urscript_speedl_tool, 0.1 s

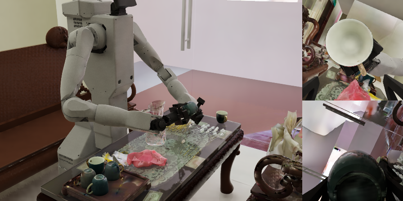R 200 658 1652, 79 -16 59, 36 90 -23, 70. L 216 705 1718, -34 -37 -87, -77 -42 48, 89. Camera 912, 0 34 94, 100 0 0

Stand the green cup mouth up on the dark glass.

speedl(in_tool([0.000, 0.000, 0.000, 0.00, 0.00, 0.00]), a=5) # right
rq_move(175) # right
speedl(in_tool([0.037, -0.015, 0.076, 0.03, -0.01, 0.00]), a=5) # left
rq_move(0) # left
